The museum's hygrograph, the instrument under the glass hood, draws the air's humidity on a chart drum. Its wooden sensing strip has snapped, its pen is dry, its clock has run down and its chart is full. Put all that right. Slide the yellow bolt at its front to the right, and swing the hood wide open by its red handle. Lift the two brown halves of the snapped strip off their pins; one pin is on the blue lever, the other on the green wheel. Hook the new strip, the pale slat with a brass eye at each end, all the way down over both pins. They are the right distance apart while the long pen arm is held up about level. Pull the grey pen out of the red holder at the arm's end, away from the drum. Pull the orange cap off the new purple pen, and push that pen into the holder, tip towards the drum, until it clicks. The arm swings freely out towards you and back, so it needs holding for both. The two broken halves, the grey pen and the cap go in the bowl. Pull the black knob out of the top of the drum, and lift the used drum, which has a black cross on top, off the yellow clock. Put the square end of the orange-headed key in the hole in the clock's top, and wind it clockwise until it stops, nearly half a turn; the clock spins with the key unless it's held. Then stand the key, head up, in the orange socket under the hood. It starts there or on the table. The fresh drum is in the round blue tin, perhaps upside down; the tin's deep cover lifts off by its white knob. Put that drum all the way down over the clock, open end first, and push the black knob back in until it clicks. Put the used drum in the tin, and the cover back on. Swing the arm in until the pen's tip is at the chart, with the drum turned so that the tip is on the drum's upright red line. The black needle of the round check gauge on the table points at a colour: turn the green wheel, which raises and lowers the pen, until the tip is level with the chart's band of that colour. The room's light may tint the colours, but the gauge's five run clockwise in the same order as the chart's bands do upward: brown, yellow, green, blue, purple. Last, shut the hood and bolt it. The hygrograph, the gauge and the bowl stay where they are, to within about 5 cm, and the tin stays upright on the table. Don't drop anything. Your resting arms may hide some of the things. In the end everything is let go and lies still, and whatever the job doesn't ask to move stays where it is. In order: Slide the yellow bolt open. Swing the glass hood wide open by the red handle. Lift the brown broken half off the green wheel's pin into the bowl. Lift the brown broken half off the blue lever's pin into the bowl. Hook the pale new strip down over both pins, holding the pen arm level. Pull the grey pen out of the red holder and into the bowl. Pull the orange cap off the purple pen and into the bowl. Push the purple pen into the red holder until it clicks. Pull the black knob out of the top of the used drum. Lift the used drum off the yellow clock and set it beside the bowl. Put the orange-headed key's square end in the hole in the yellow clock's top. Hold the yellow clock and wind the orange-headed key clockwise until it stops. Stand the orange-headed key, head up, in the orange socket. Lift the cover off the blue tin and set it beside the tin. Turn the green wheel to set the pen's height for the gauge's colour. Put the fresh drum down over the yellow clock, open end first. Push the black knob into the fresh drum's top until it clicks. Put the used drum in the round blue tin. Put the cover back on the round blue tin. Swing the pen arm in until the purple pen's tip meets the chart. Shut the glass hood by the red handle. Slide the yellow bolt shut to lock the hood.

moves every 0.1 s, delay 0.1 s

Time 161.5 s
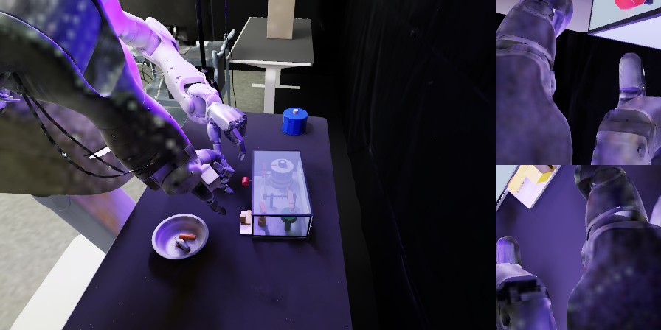C539 R487638381563577488481501402058e446524329 L489635419518579441591463479044e416583519

done
